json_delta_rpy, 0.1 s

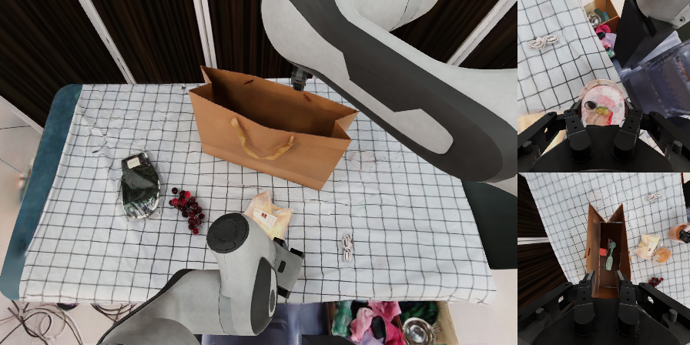R 613 -73 399, 6 -2 -100, -96 28 -7, 34. L 259 -52 93, -15 -31 -94, -92 39 2, 61. Camera 234 11 840, 37 -1 -93, 3 -100 3

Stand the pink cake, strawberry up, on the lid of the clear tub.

{}
